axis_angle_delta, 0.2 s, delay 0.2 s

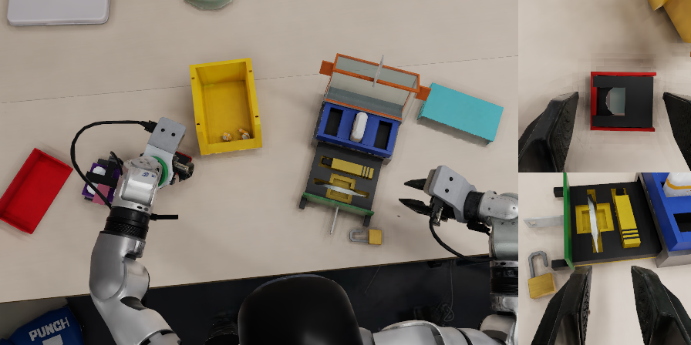R 235 -258 88, 46 66 -59, 83 -56 1, 28. L 389 144 19, 39 -27 -88, -56 -83 0, 60. Camera 92 33 930, 26 -5 -96, -18 -98 0

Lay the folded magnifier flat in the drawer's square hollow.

right position: 0.0 -0.1 0.0; rotation: 0.60 0.16 -0.79 0.8; gripper: 2.7
left position: -0.2 0.0 -0.3; rotation: 0.05 0.95 -0.32 0.3; gripper: 6.1
